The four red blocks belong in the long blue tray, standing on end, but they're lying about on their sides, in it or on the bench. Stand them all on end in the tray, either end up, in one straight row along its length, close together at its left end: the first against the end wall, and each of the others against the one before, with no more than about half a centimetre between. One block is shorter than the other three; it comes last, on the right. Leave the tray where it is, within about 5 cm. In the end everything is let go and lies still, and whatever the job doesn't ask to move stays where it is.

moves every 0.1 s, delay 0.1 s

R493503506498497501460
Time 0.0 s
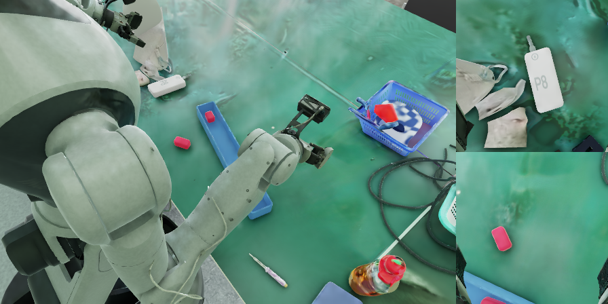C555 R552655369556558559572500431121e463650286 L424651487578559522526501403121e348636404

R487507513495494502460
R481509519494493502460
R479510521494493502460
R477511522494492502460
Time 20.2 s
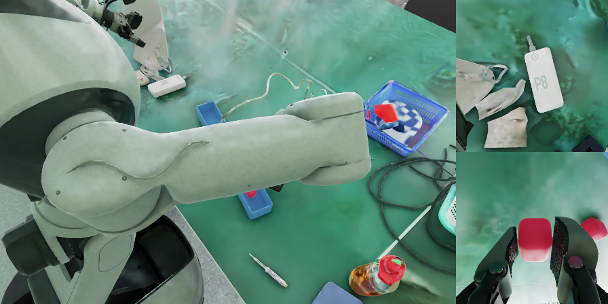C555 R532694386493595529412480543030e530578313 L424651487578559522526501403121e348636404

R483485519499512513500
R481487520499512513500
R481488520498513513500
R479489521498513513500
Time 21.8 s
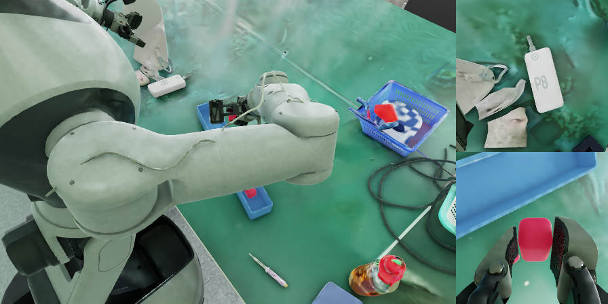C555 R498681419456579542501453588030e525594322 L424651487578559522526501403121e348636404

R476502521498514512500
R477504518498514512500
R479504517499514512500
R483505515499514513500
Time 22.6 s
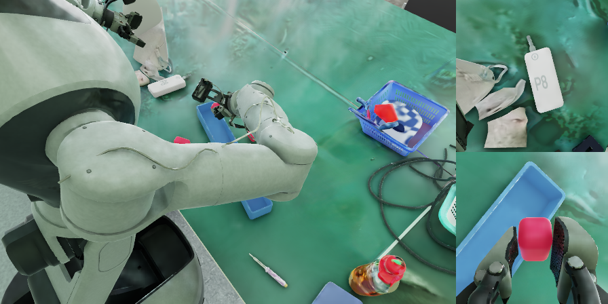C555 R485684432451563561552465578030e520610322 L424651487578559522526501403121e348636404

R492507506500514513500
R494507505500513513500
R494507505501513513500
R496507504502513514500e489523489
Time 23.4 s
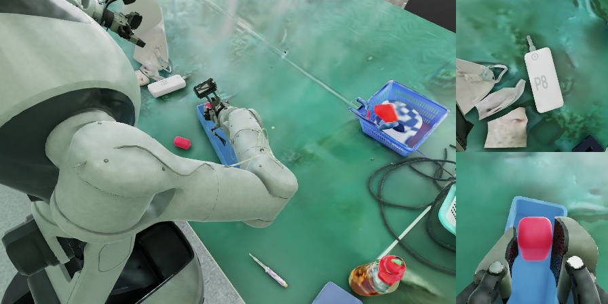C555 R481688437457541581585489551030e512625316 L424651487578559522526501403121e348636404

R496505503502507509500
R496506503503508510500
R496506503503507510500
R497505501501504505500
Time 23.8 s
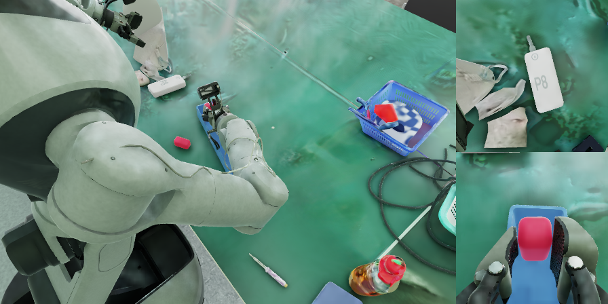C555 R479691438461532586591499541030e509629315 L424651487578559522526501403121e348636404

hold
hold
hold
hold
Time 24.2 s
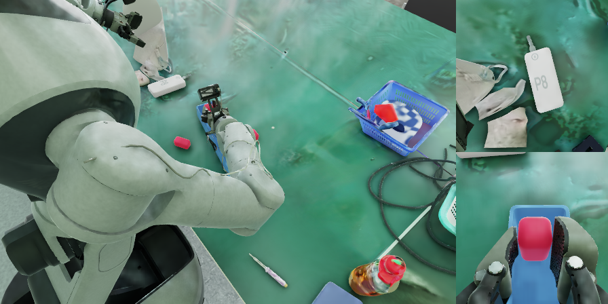C555 R479691438462532587592500540030e507630315 L424651487578559522526501403121e348636404

R498500503
R497502505
R498502505
R498503505
R498503505
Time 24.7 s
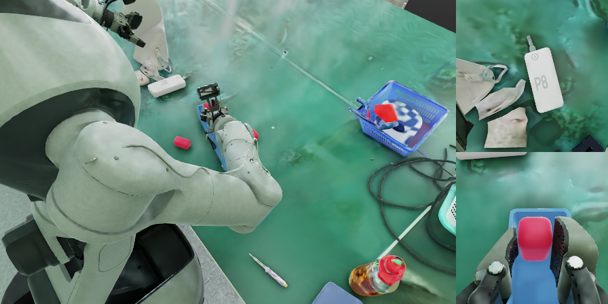C555 R479692440462532587592500540030e506631317 L424651487578559522526501403121e348636404

R497503504
R497503504
R497504505499499500500
R497504504
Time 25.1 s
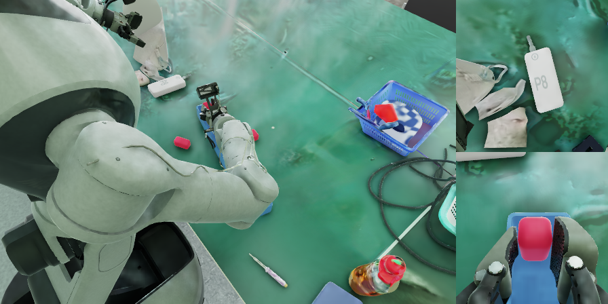C555 R478693442462532587592500540030e505631319 L424651487578559522526501403121e348636404

R498504504
R498505504
R498504503
R497505503
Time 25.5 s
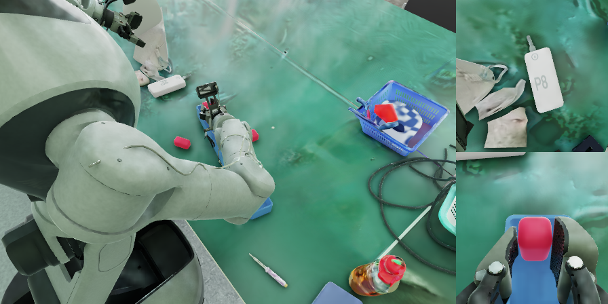C555 R477694443462532587592500540030e503631322 L424651487578559522526501403121e348636404

R497506503499500500500
R497506502
R498506502
R498506503
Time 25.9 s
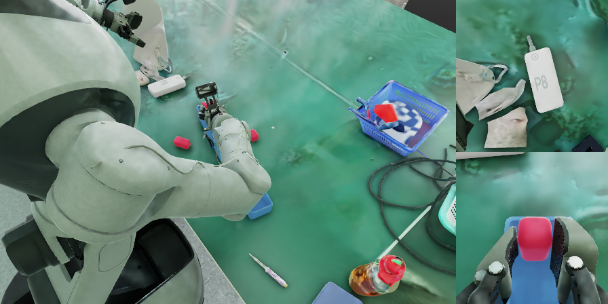C555 R477696445462533586592501540030e501632324 L424651487578559522526501403121e348636404

R498505503
R497504503
R497505504
R496504504
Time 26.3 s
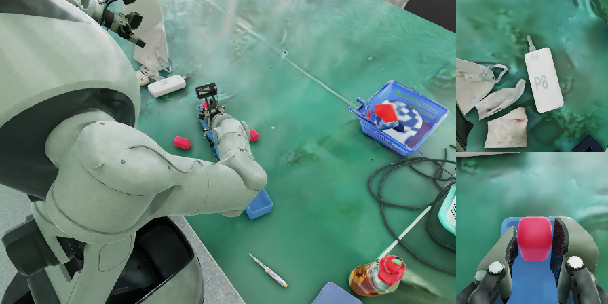C555 R476698446462533586592501540030e500632326 L424651487578559522526501403121e348636404

R497502502
hold
hold
hold
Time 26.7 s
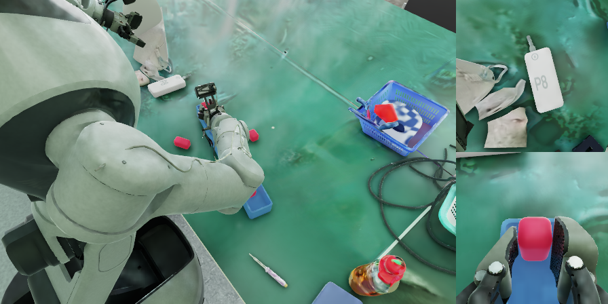C555 R475698447462533586592501540030e499632327 L424651487578559522526501403121e348636404

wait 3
R500500500500500500514
R500500500500500500507
hold
hold
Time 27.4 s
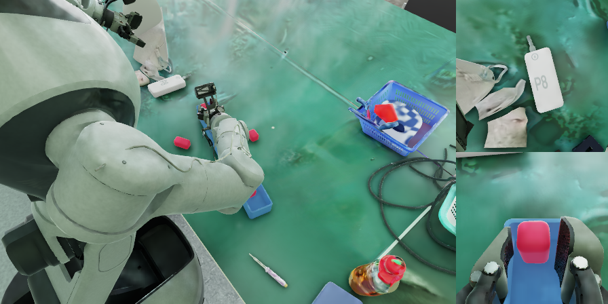C555 R475698447462533586592501540037e499632327 L424651487578559522526501403121e348636404

hold
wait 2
R503488495
R505476490
R506477483493501502500
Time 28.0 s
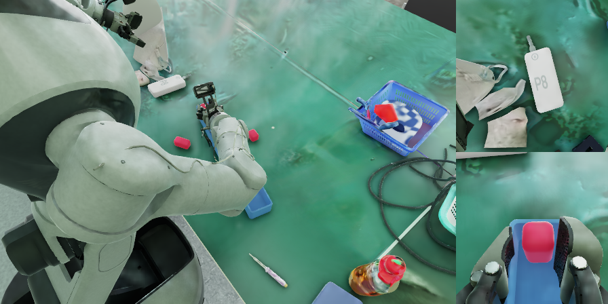C555 R475694445461533586591501541037e502631323 L424651487578559522526501403121e348636404

R503486477485502505500
R500490475483503506500
R499492475484503505500
R497494475484503505500
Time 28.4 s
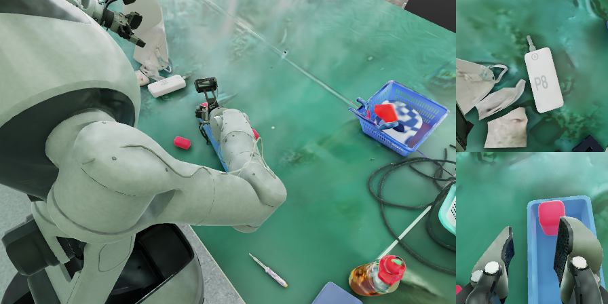C555 R474691435461551577592518535037e509629315 L424651487578559522526501403121e348636404

R497496475483504505500
R496498475483504505500e504500488
R495499475484504505500e502501490
R494501477484505506500
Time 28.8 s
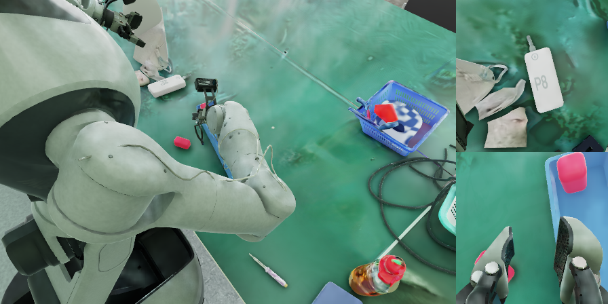C555 R472691424461566564592532523037e512627310 L424651487578559522526501403121e348636404

R494503477483505505500
R494503480483506504500
R495502483484507504500
R496499493482522514500
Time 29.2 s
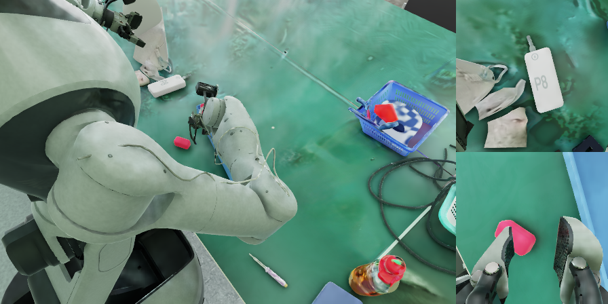C555 R470693415461578549590542504037e511629309 L424651487578559522526501403121e348636404

R498497500480537523500
R497498501479542527500
R497500500479543527500e466530492
R497499501479542526500e458532493
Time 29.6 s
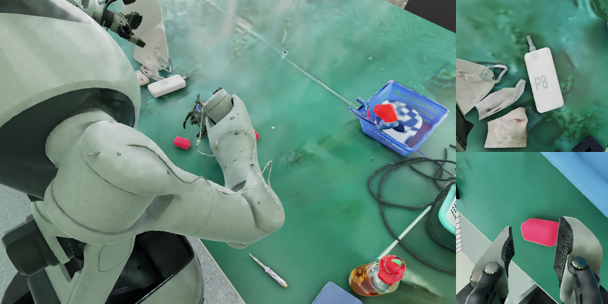C555 R470693414462580547554560441037e505634308 L424651487578559522526501403121e348636404

R494499501480543528500
R493500497482528518500
R495505488481514507500
R502510483478511502500e550452525
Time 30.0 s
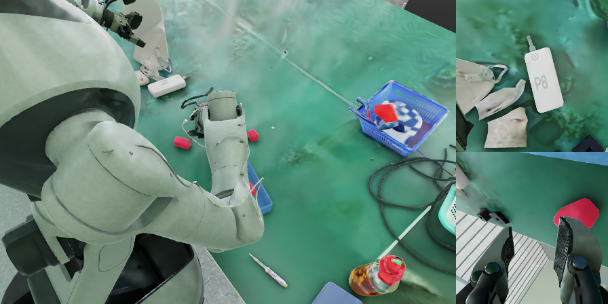C555 R465691415458579546510554416037e501636309 L424651487578559522526501403121e348636404

R505513480475512501500e541455528
R506514480474513500500e528462529
R506513483475513499500e517470529
R502510488478513499500e505483526
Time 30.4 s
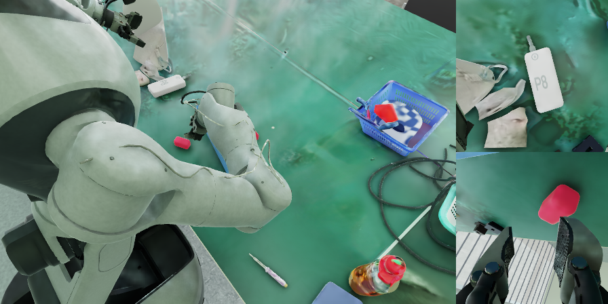C555 R465695409461588528494528404037e510627317 L424651487578559522526501403121e348636404

R500507493482513499500
R498502499492507499500
R496502500495506500500e503490511
R496504498492510500500e504486514
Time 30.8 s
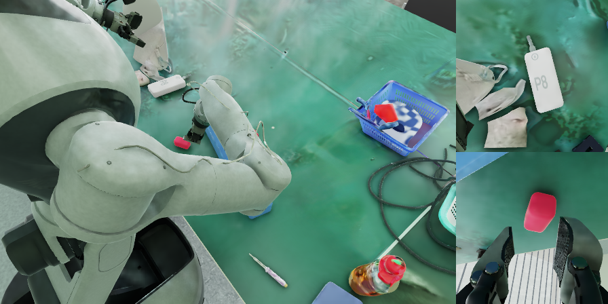C555 R464698407464592517480510403037e511623323 L424651487578559522526501403121e348636404

R501504498492508498500
R499503500495509498500
R497505500495511498500
R494505498495510499500e499496507
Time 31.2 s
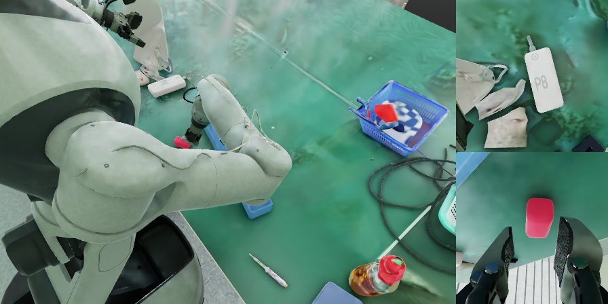C555 R464700407470594513465501406037e511620327 L424651487578559522526501403121e348636404

R496502500498505500500e501495506
hold
hold
hold
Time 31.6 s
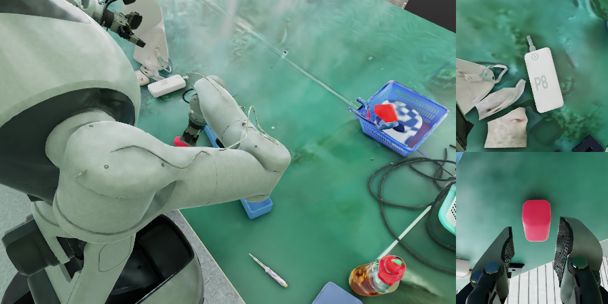C555 R463700407470595512461500408037e511620328 L424651487578559522526501403121e348636404

hold
R499502500
R498505500
R497506499
R495506499499499500500
R496507500e499497506
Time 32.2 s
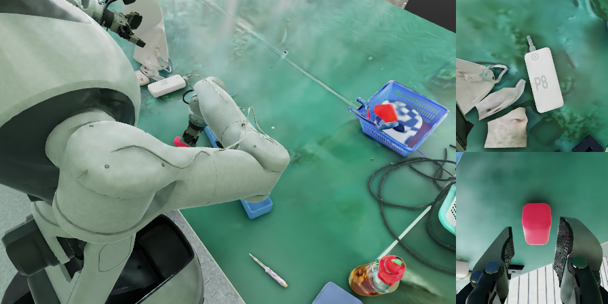C555 R463702407471595512461499408037e510620328 L424651487578559522526501403121e348636404

R496506500e500496506
R498505501
R497505502
R497506501501499500500
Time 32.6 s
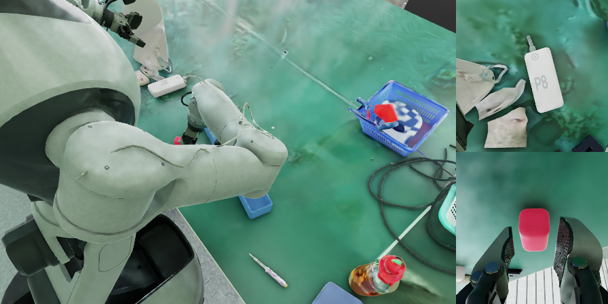C555 R462705407471595511462499408037e509620330 L424651487578559522526501403121e348636404

R497506500
R497507500
R497506501
R497503500e499497505
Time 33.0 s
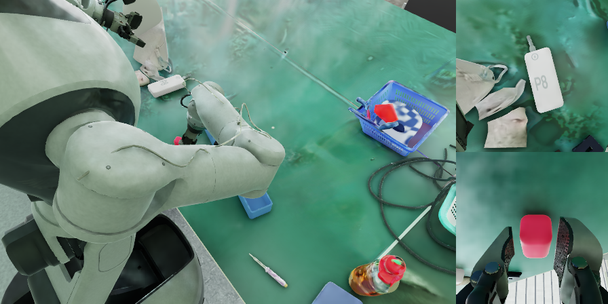C555 R461707407471595512462500407037e509620331 L424651487578559522526501403121e348636404

R498501500e501496504
hold
hold
R499500501500501500495
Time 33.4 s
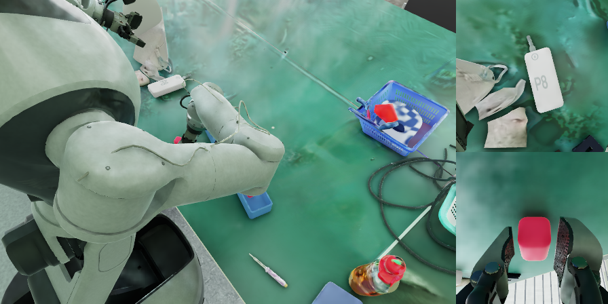C555 R461707407471595512463500407037e509620331 L424651487578559522526501403121e348636404

R499500501500501500495
R499500500499500500495
R499500500499500500495
R500500500500500500495
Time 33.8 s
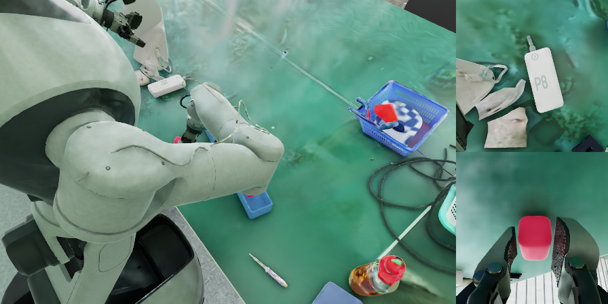C555 R460707407470595511462499407030e508620332 L424651487578559522526501403121e348636404

R500500500500500500495
R500500500500500500495
R500500500500500500495
R500487499500500500508
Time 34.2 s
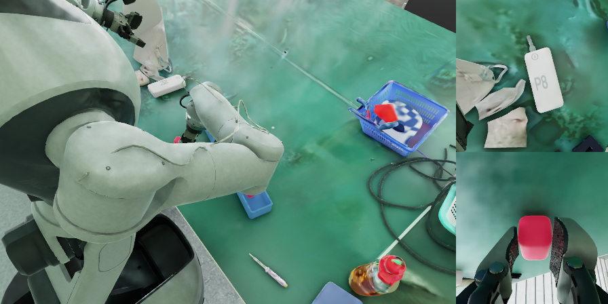C555 R460707407471595511462499407029e509619331 L424651487578559522526501403121e348636404

R500475499
R505468506507495498500
R508469510512490495500
R511472511513488494500
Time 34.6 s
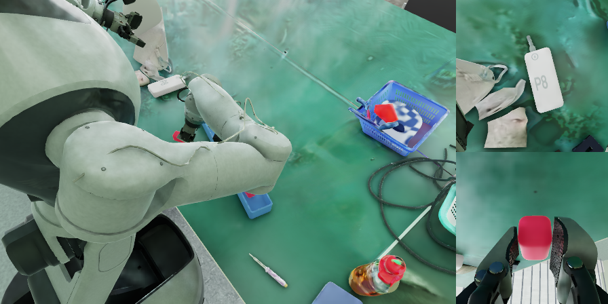C555 R461697409473595517469508405029e513615330 L424651487578559522526501403121e348636404

R512473514513487495500
R516476516512487495500
R518478519513488495500
R519483521513488495500e510478501
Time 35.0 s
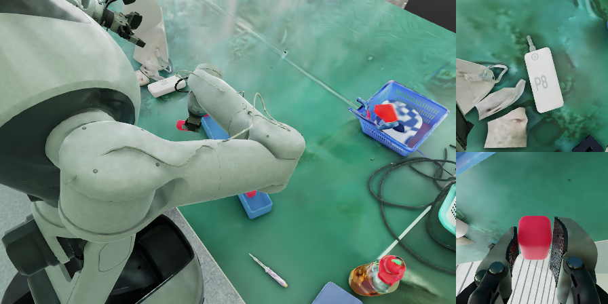C555 R467687415475592530489528405029e517609328 L424651487578559522526501403121e348636404

R519486521512488495500e509476504
R515493513513472488500
R506498504514457481500
R502501498513451478500
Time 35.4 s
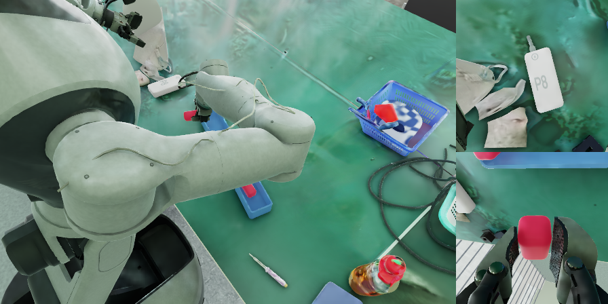C555 R472684421475589538533545417029e520599331 L424651487578559522526501403121e348636404

R501499499513451479500
R502500499513452478500
R503500499513452477500
R502500499513451478500e493478513
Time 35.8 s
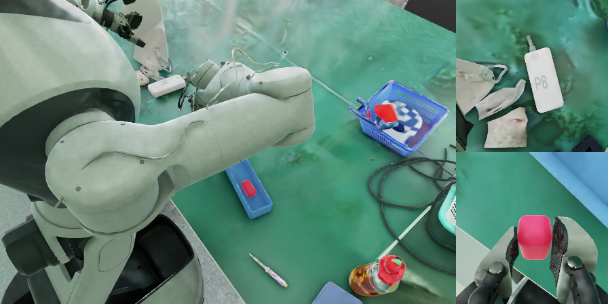C555 R472684421475589539589537473029e518585338 L424651487578559522526501403121e348636404

R501500499513451478500e493484510
R501501499513453480500
R500500499513452479500
R507499507513468485500
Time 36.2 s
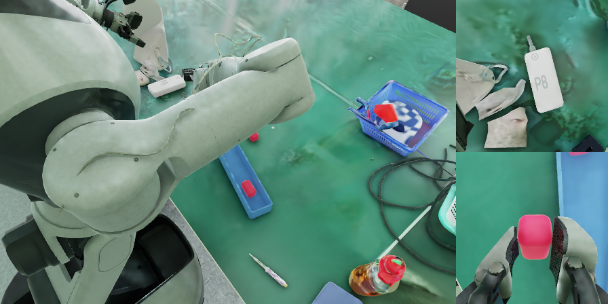C555 R472684421474588539588505546029e516578342 L424651487578559522526501403121e348636404

R512498515512483493500e502502498
R515501517513488497500e506511493
R512503516514489500500
R510507512514491502500
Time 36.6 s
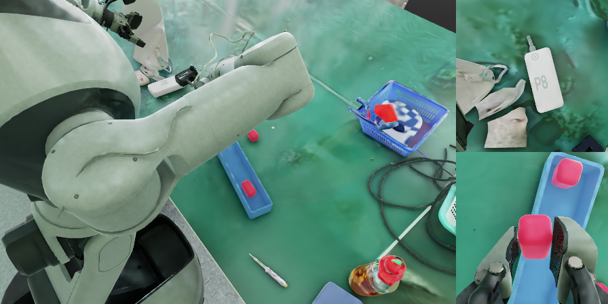C555 R476683428469581550575488565029e516579342 L424651487578559522526501403121e348636404

R510508510514492503500
R508510507514495506500
R506510506514498509500
R505511504513502512500
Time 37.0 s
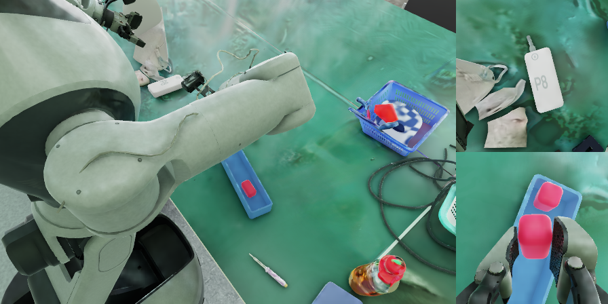C555 R478685432458565563570479568029e517587339 L424651487578559522526501403121e348636404

R505511504511505513500
R505511503509508513500
R504510504508509514500e498537484
R503509503505510513500e497533485
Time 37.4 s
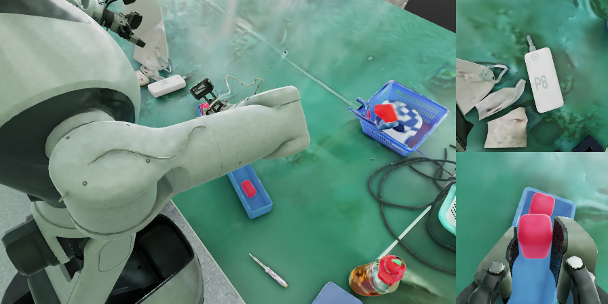C555 R479688434453546576579484559029e517599335 L424651487578559522526501403121e348636404

R503509502503511512500
R501506503503508509500
R502507502502509508500
R502506503502510509500
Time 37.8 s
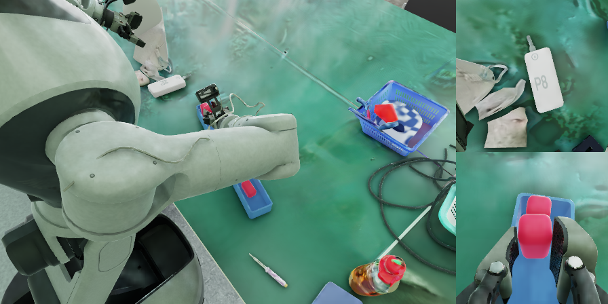C555 R480691436458536583588494547029e516609331 L424651487578559522526501403121e348636404

R500507501501509509500
R501505500500505504500
hold
R502499501
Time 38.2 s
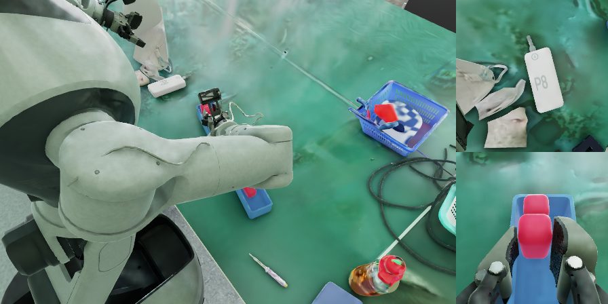C555 R480693436462532586591500540029e514613330 L424651487578559522526501403121e348636404

R502499501
R502499501
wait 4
R500503501
R500506501
R497506501
R495506501
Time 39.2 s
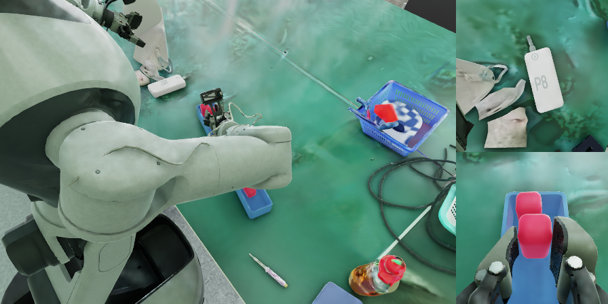C555 R481695436463533587592500539029e514614330 L424651487578559522526501403121e348636404

R495506502
R495506502
R495506502501500501500
R494506503
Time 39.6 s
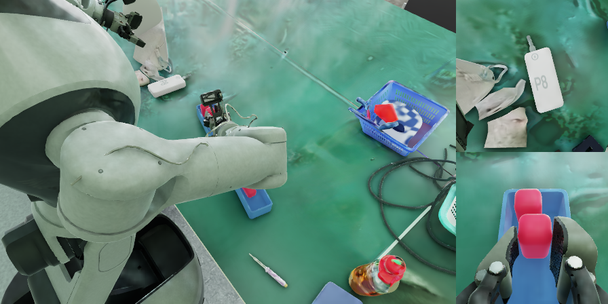C555 R481697437463532587592500539029e512616331 L424651487578559522526501403121e348636404

R494506502
R494502504
R494501506
R494501506
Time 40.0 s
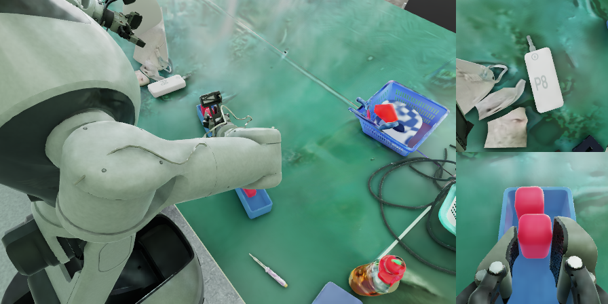C555 R480698439463532587592500539029e510617332 L424651487578559522526501403121e348636404

R495500503
R495500501
R496500501
R496500500
R496500500
R496500500
R497500500
R498500500
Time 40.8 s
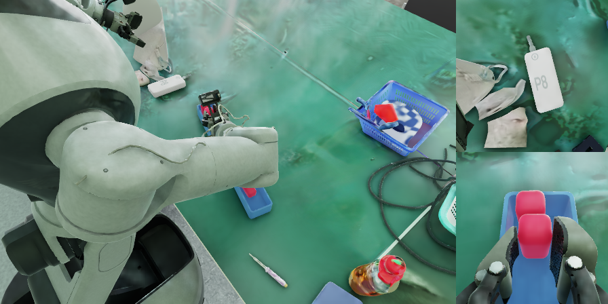C555 R479698439463531587592500539029e509618333 L424651487578559522526501403121e348636404

hold
hold
hold
R499500500500500500514
R499500500500500500507
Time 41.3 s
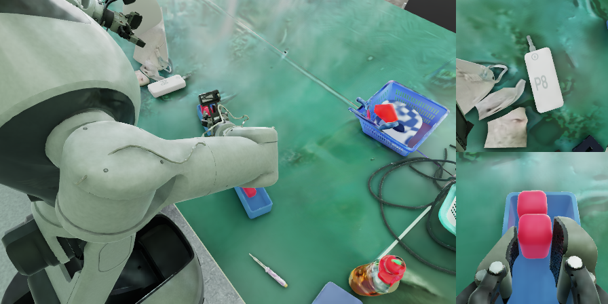C555 R479698439463531587592500539033e509618333 L424651487578559522526501403121e348636404

hold
hold
hold
hold
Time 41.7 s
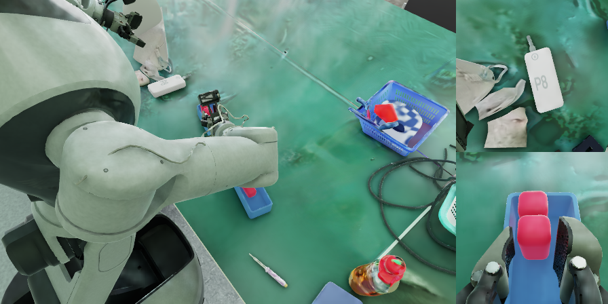C555 R479698439463531587592500539036e510616332 L424651487578559522526501403121e348636404

hold
R503488495
R505476490
R513478481495494500500
R517486474489489500500
R522492472486490499500
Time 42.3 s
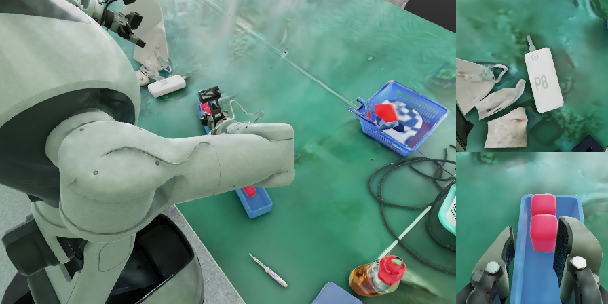C555 R480692432454538580588505547036e517609329 L424651487578559522526501403121e348636404

R521493471485491500500e518476485
R519495470484494501500e516480483
R520494472484499502500
R518494472484502503500
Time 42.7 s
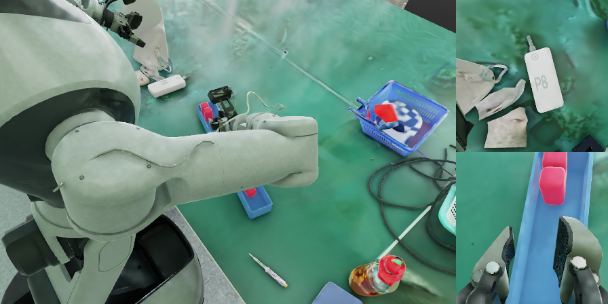C555 R486690420447555564583520552036e523599323 L424651487578559522526501403121e348636404

R518496471484504502500
R518498470484506502500
R517497470484508503500
R518498470485510503500
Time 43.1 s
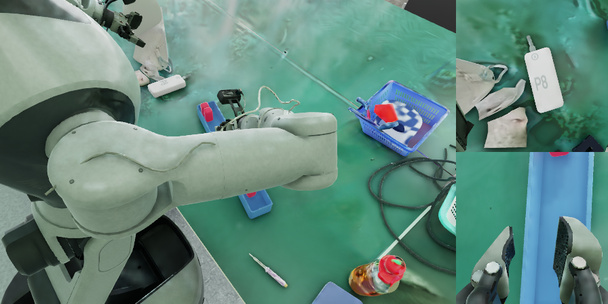C555 R492690407449567554586535538036e527592317 L424651487578559522526501403121e348636404

R518498470487511502500e508492473
R518499470487513502500e507495470
R517498471488514503500
R516499471489514503500
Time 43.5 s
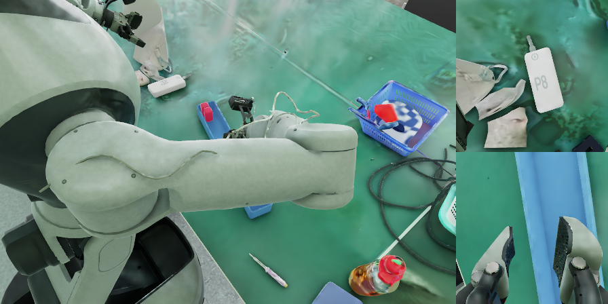C555 R498690395455575548589544515036e530588308 L424651487578559522526501403121e348636404

R517500470489514503500
R517501469489515503500
R517502470490515502500
R516502470491515503500e500500469
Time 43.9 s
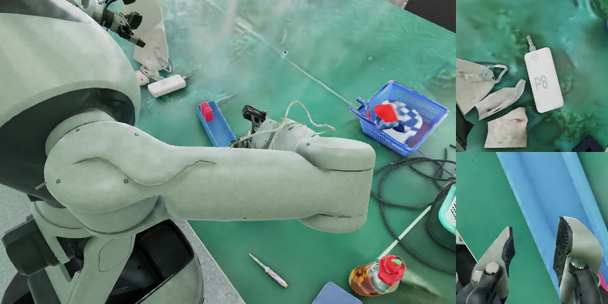C555 R504690383462581544587548488036e531586298 L424651487578559522526501403121e348636404

R516503470491516503500e499502469
R514503474491517503500
R511503476491516503500
R507501487488529511500
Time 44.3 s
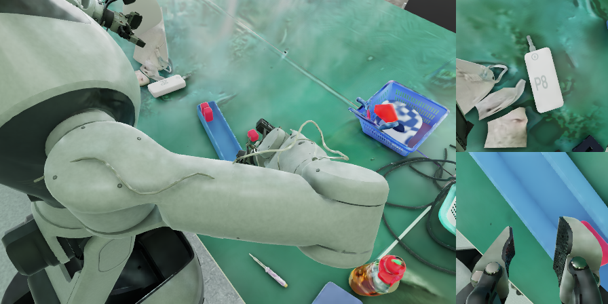C555 R509692372468585541579548462036e531586289 L424651487578559522526501403121e348636404

R504500495484543519500
R502499500484546521500
R501500500483546521500e493523482
R501501499483546522500e492525481
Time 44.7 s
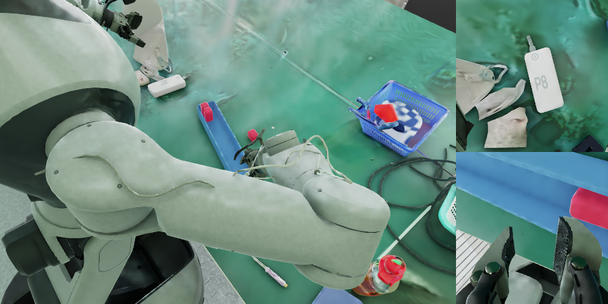C555 R509691371469587539521546414036e529590283 L424651487578559522526501403121e348636404

R500501500484547522500
R506504491487533513500
R509504484491520504500
R510504483492517502500
